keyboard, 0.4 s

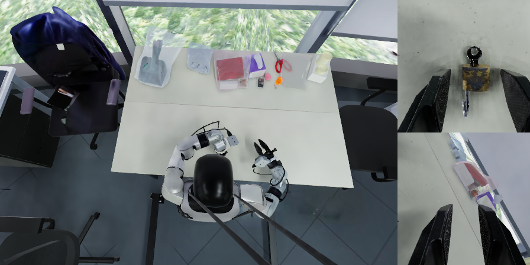R 295 942 269, -47 7 88, 48 -82 32, 25. L 127 1028 253, 17 98 8, 43 0 -90, 47. Camera 1042, 1 95 32, 100 -1 0

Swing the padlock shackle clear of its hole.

L> a1 r23 s1 e5 l1
